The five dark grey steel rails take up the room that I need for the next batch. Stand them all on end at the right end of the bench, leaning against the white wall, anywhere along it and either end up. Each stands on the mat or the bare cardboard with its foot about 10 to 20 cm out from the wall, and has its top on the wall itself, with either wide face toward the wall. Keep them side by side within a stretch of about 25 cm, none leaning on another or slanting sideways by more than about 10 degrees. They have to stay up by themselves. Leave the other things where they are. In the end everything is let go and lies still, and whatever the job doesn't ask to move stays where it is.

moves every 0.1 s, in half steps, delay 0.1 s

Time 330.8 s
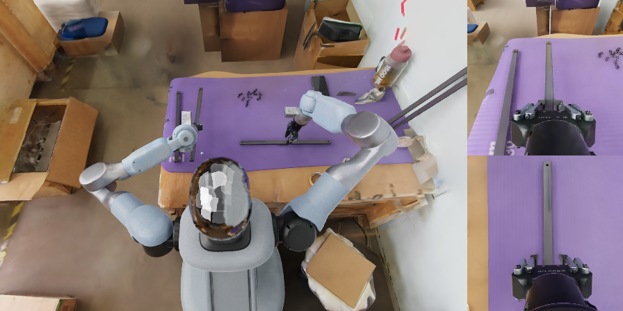C562 R564774414482598500499500600046e599649343 L450760433499572570600503499021e373715334

R500506500499500498460
R500504500499500498460
R500502500500500500466
R500502500500500500480
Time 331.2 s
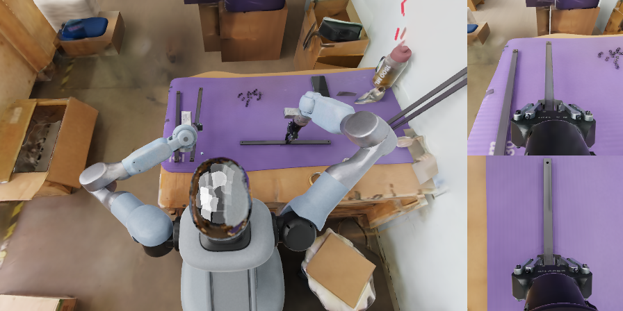C562 R564775414483599500499500600020e599650344 L450760433499572570600503499021e373715334

R500502500500500500480
R500502500500500500480
R500484500
R500468500
R499438503
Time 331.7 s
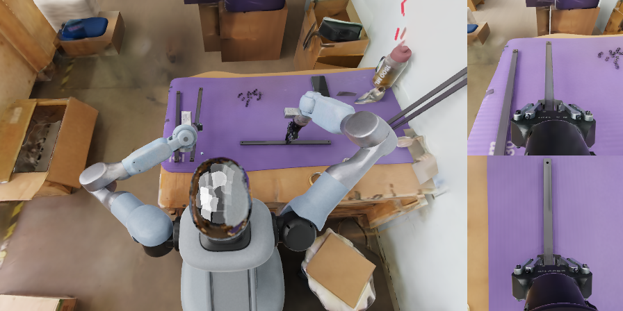C562 R565774413483599499499501600020e599649343 L450760433499572570600503499021e373715334

R499420503
R498446505
R500482504
hold
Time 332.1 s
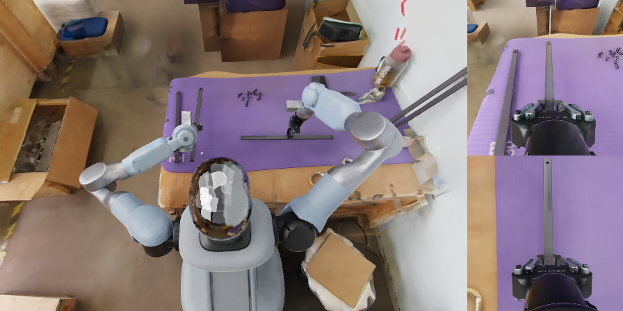C562 R564763414483599500499500600020e599645339 L450760433499572570600503499021e373715334

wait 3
R502490499
R504484500
R516476502500500496490
R529472501499500494490
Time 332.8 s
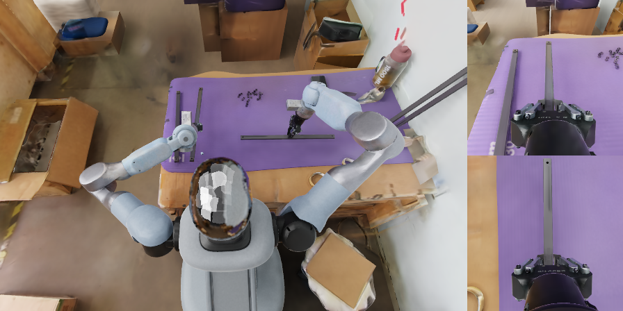C562 R565762413483599500499500600020e599644338 L450760433499572570600503499021e373715334

R545466505502500490490
R559466505502500488490
R565466505501500487490
R568468506503500486490
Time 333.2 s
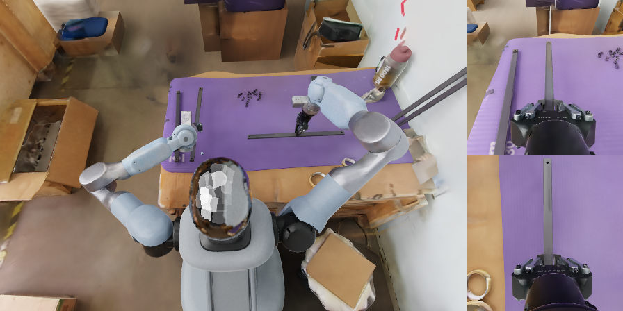C562 R575755413490600499499501600020e599641335 L450760433499572570600503499021e373715334

R567468504503500486490
R567468504501500487490
R567468504500498485490
R568466506502498484490
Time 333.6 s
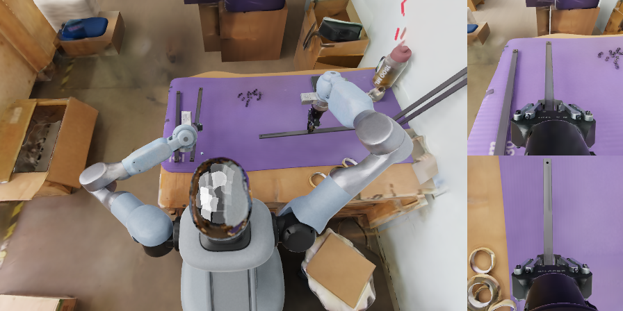C562 R588749413500600499499501600020e599638332 L450760433499572570600503499021e373715334

R567466504503500486490
R569466503503500486490
R569466503502500484490
R567466504502500484490
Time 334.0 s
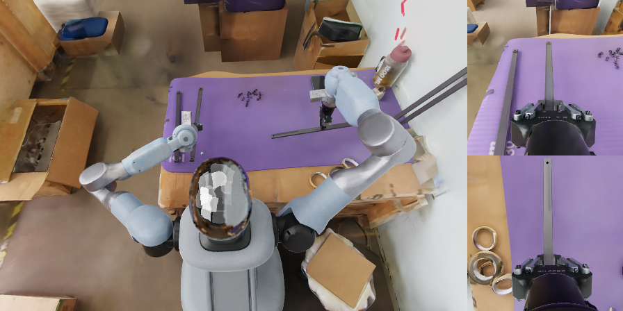C562 R602743413511599500498500600021e598635330 L450760433499572570600503499021e373715334

R566466502502500484490
R568466502502500484490e481482497
R568466502500498485490e478482500
R569466503501500482490
